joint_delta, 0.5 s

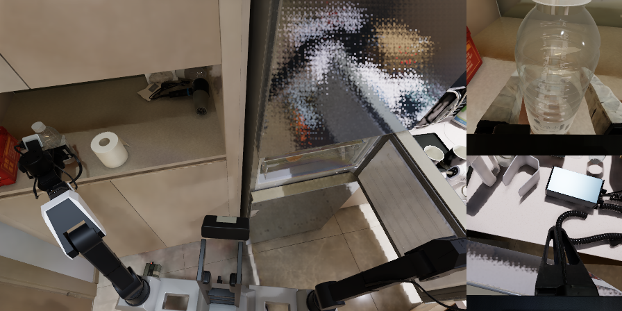R joints -79 123 -128 47 16 -6, 161 -819 311, 34 -65 -68, -89 -45 -1, 0. L joints 48 96 -65 -29 -20 -3, 382 614 389, 88 46 -11, 46 -89 0, 61. Camera -94 -30 1048, 57 4 -82, 6 -100 -1

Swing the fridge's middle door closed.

R493437614459520473500 L519474396621392503460
